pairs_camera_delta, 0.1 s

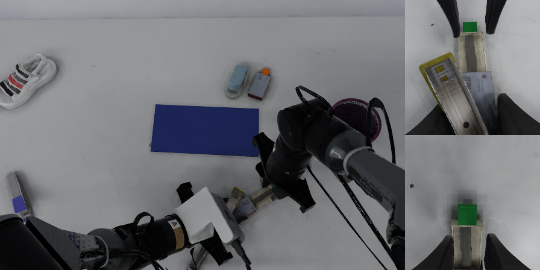R 120 92 882, -9 49 87, 52 77 -38, 21. L 51 134 882, 74 -14 66, 49 78 -38, 30. Camera 868, 0 -44 -90

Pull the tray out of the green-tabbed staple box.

R: position x=-5 y=+1 z=-1 rotation rx=-1.1 ry=-2.1 rz=+1.5 grip=-1 | L: position x=+0 y=+0 z=+0 rotation rx=+0.0 ry=-0.1 rz=+0.1 grip=-6
